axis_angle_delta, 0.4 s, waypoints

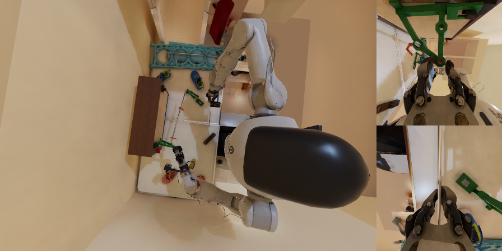R 177 -314 58, -3 41 -91, 100 6 -1, 7. L 386 59 243, 49 -87 -3, 8 1 100, 25. Camera 323 -55 1189, 1 -4 -100, -99 -12 0

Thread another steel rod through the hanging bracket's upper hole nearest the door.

right position: 0.3 0.0 0.7; rotation: 0.05 -0.94 -0.33 0.5; gripper: 0.0
left position: 0.0 0.0 0.0; gripper: 1.2
